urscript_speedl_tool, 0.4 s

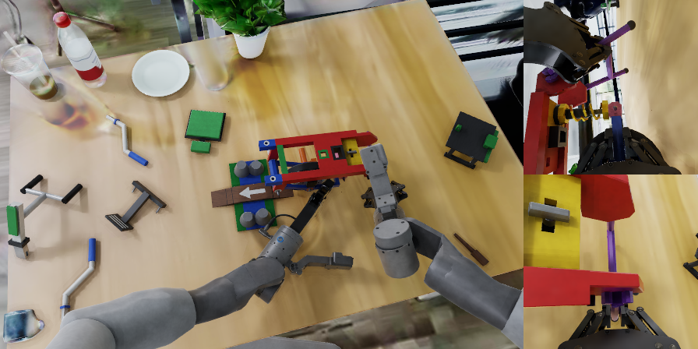R 262 816 362, 17 66 73, 91 -39 14, 10. L 148 824 363, 60 2 80, -4 100 0, 12. Camera 878, 0 90 43, 100 0 0

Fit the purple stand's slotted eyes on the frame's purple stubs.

speedl(in_tool([0.007, -0.053, -0.005, 0.53, 0.02, 0.53]), a=5) # right
rq_move(255) # right
speedl(in_tool([-0.002, 0.001, 0.000, 0.00, 0.00, 0.00]), a=5) # left
rq_move(255) # left
